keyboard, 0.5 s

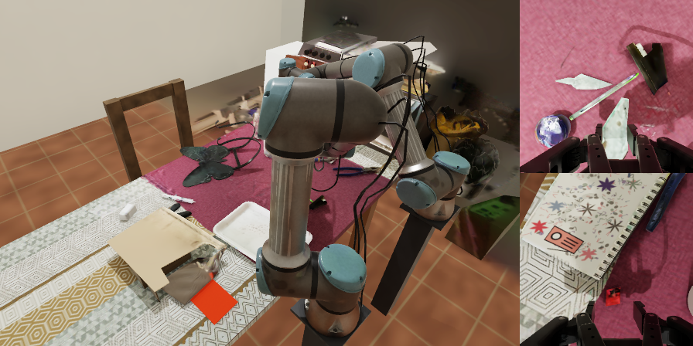R 123 817 1391, 0 100 0, -29 0 -96, 54. L 117 816 922, 0 100 0, 14 0 -99, 36. Camera 875, 0 63 78, 100 0 0

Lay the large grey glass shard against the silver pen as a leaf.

L> a1 f1 w1 x36
